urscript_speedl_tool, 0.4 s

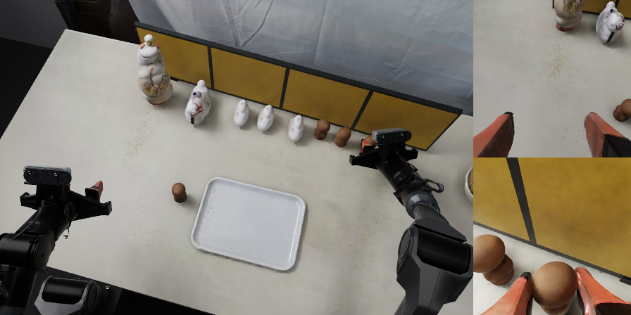R 352 929 486, -11 56 82, 99 1 13, 37. L -311 757 299, 6 66 75, 99 2 -10, 57. Camera 985, 0 90 43, 100 0 0

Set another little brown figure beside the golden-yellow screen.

speedl(in_tool([-0.019, 0.000, 0.013, -0.01, 0.00, -0.01]), a=5) # right
rq_move(174) # right
speedl(in_tool([0.000, 0.000, 0.000, 0.00, 0.00, 0.00]), a=5) # left
rq_move(108) # left
